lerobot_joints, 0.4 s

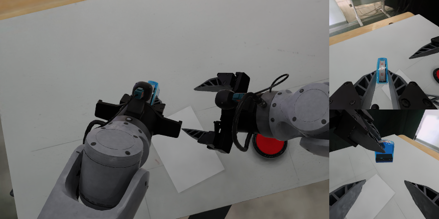R joints -64 -33 5 -90 42 -8 6, 317 -107 113, 41 67 -62, 85 -53 -1, 77. L joints 98 -79 -52 -99 -14 44 13, 348 -32 131, 56 -32 -77, -49 -87 0, 19. Camera 104 2 1007, 25 -6 -97, -25 -97 0
{"right_j1.pos": -63.9, "right_j2.pos": -32.8, "right_j3.pos": 4.8, "right_j4.pos": -89.7, "right_j5.pos": 42.0, "right_j6.pos": -7.9, "right_j7.pos": 5.9, "right_grip.pos": 98, "left_j1.pos": 98.5, "left_j2.pos": -78.7, "left_j3.pos": -51.5, "left_j4.pos": -98.8, "left_j5.pos": -14.1, "left_j6.pos": 44.3, "left_j7.pos": 13.3, "left_grip.pos": 25}

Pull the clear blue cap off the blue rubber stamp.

{"right_j1.pos": -62.6, "right_j2.pos": -36.2, "right_j3.pos": 5.3, "right_j4.pos": -87.6, "right_j5.pos": 41.5, "right_j6.pos": -9.1, "right_j7.pos": 7.2, "right_grip.pos": 100, "left_j1.pos": 98.5, "left_j2.pos": -78.7, "left_j3.pos": -51.5, "left_j4.pos": -98.8, "left_j5.pos": -14.1, "left_j6.pos": 44.3, "left_j7.pos": 13.3, "left_grip.pos": 0}
